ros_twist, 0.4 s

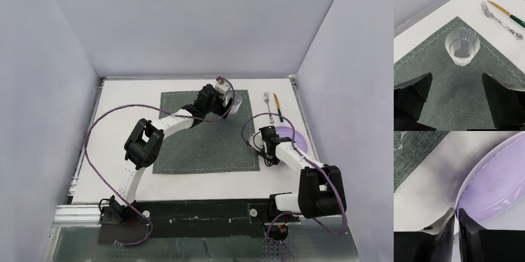R 233 -352 39, 28 -27 -92, 72 -57 39, 5. L 477 -111 132, 68 -61 -40, -67 -74 0, 91. Camera -161 15 957, 51 -1 -86, -1 -100 0

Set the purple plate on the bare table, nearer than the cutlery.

right_twist: {linear: {x: -0.001, y: 0.000, z: -0.025}, angular: {x: 0.00, y: -0.01, z: 0.00}}
right_gripper: {position: 0.000}
left_twist: {linear: {x: 0.022, y: -0.032, z: -0.003}, angular: {x: 0.00, y: 0.00, z: -0.02}}
left_gripper: {position: 0.092}
